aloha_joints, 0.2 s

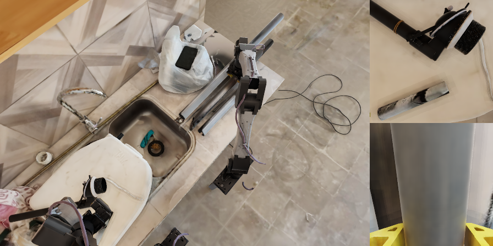R joints -52 143 125 -69 4 37, 299 -627 30, -1 -8 -100, -100 -1 1, 40. L joints 12 76 98 -85 6 12, 270 267 323, 47 -1 -88, -3 -100 -1, 94. Camera 69 30 1071, 23 -25 -94, -74 -67 0
[0.205, 1.330, 1.711, -1.478, 0.109, 0.210, 1.00, -0.906, 2.499, 2.180, -1.197, 0.062, 0.653, 0.43]

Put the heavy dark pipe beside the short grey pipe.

[0.205, 1.330, 1.711, -1.478, 0.109, 0.210, 1.00, -0.903, 2.493, 2.150, -1.189, 0.063, 0.656, 0.00]
